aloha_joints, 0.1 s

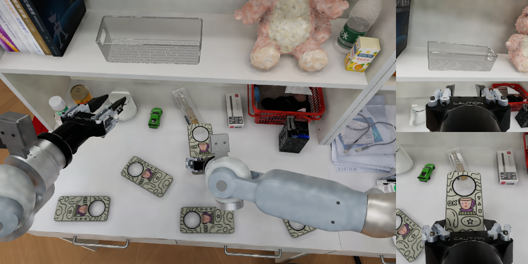R joints 9 57 -71 104 124 -11 57, 527 -5 104, 51 21 -84, 21 -97 -11, 80. L joints 16 -8 16 -136 -114 17 -43, 514 192 413, 88 -27 -39, -20 -96 19, 45. Camera 170 -18 922, 48 4 -88, 8 -100 0
[0.274, -0.145, 0.278, -2.381, -1.985, 0.297, -0.759, 0.44, 0.165, 0.998, -1.241, 1.814, 2.164, -0.200, 0.996, 0.78]

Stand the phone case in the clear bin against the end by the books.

[0.312, -0.089, 0.288, -2.373, -2.020, 0.244, -0.653, 0.41, 0.176, 0.940, -1.235, 1.895, 2.103, -0.191, 0.922, 0.67]
